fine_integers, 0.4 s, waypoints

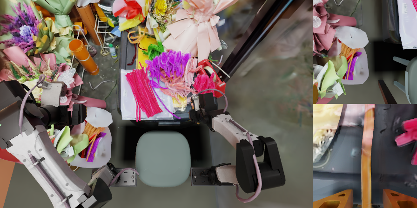R 304 -171 22, 35 8 -93, 21 -98 -1, 26. L 225 346 311, 43 -1 -90, -1 -100 0, 94. Camera 43 42 869, 35 -1 -94, 0 -100 1
30351,-17116,2207,-30271,-3266,-5665,2597,22505,34551,31127,30569,-107,6968,9400

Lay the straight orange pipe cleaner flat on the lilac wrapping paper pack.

30487,-17006,1812,-30308,-3286,-5648,2667,22500,34527,31136,30565,-125,6968,9400
